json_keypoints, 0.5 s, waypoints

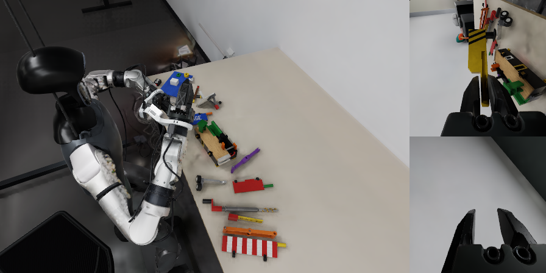R 285 -70 389, 52 68 53, -33 -41 85, 28. L 274 63 160, 40 -88 -24, 2 27 -96, 10. Camera 117 -545 792, 26 58 -77, 92 -40 0
{"right": {"points": [222.8, -151.3, 326.2, 292.6, -60.3, 368.8, 276.8, -79.9, 409.6]}, "left": {"points": [225.4, 169.0, 189.1, 274.2, 67.1, 145.9, 273.7, 59.0, 174.5]}}

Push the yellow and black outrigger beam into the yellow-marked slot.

{"right": {"points": [207.2, -126.0, 325.2, 257.0, -17.7, 353.1, 232.0, -27.3, 393.2]}, "left": {"points": [224.9, 173.8, 175.9, 271.7, 70.3, 135.7, 270.9, 64.5, 154.8]}}
